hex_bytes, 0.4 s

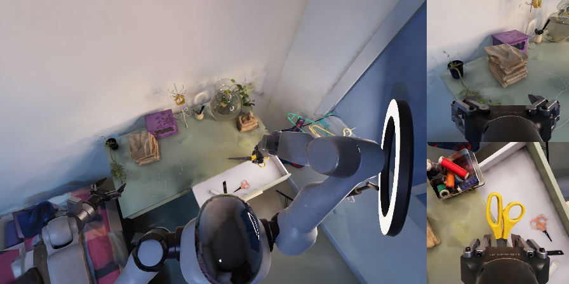R 197 1006 412, -16 97 17, -8 15 -98, 38. L -474 937 275, 23 56 80, 96 -1 -27, 102. Camera 1170, -1 89 45, 100 1 0

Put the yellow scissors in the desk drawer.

88D9E67DD6FA80C629FFF800800800800800800000
